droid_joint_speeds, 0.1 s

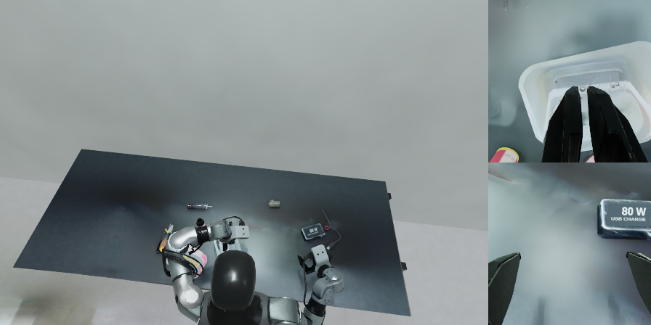R joints -7 -22 -41 -29 -15 51 81, 238 -275 107, 72 32 -62, 40 -92 -2, 82. L joints -96 44 -81 -4 -60 67 -28, 275 41 74, 4 -23 -97, -99 -16 0, 7. Camera -98 -9 1217, 57 2 -82, 7 -100 2

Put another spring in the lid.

[0.00, 0.00, 0.00, 0.00, 0.00, 0.00, 0.00, 0.00, 0.21, 0.58, 0.14, -0.62, -0.23, 0.06, 0.32, 0.99]
